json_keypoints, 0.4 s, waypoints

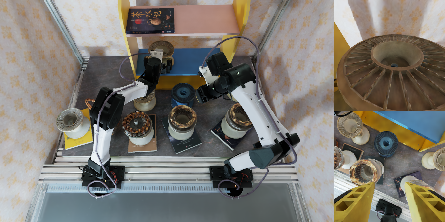R 272 -174 282, 35 16 -92, 43 -90 0, 56. L 562 41 194, 97 -14 -22, -14 -99 1, 92. Camera -177 -13 949, 48 1 -87, 0 -100 -1
{"right": {"points": [229.2, -193.4, 392.1, 255.2, -139.3, 281.4, 288.1, -208.1, 281.8]}, "left": {"points": [446.3, 57.6, 220.1, 554.4, -14.3, 194.1, 570.0, 96.6, 193.3]}}

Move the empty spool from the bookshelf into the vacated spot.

{"right": {"points": [229.0, -193.6, 392.3, 254.9, -139.5, 281.6, 287.7, -208.3, 282.0]}, "left": {"points": [463.7, 53.3, 213.9, 567.7, -22.2, 181.4, 587.4, 88.6, 181.8]}}
